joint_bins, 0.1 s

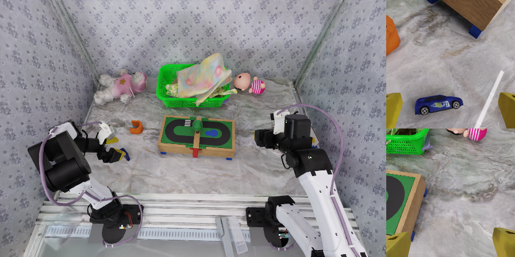R joints 7 44 49 -45 -1 -1, 252 -272 225, 76 8 -64, 11 -99 1, 70. L joints 33 91 54 -64 48 91, 251 325 90, 31 -69 -66, -81 -56 20, 87. Camera -171 -8 869, 56 2 -83, 3 -100 -1

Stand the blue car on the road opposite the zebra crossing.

128 128 128 128 128 128 191 112 135 141 120 107 109 239
